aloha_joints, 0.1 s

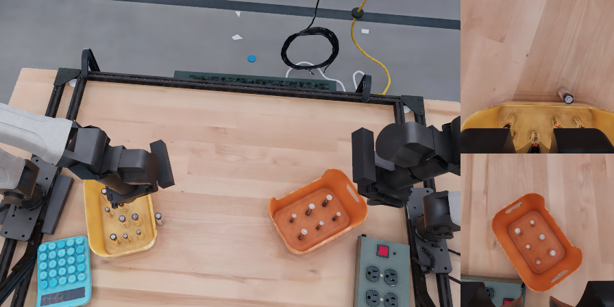R joints -7 55 60 -68 0 0, 6 -280 194, 1 46 -89, 100 -3 0, 32. L joints 5 80 49 -45 -7 -20, -1 224 79, 11 -25 -96, -94 -33 -3, 7. Camera -307 -7 967, 44 1 -90, 7 -100 2
[0.080, 1.390, 0.854, -0.782, -0.120, -0.345, 0.10, -0.127, 0.967, 1.055, -1.188, -0.004, -0.005, 0.44]

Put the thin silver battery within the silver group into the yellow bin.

[0.097, 1.372, 0.781, -0.662, -0.113, -0.312, 0.00, -0.127, 0.967, 1.055, -1.188, -0.004, -0.005, 0.43]
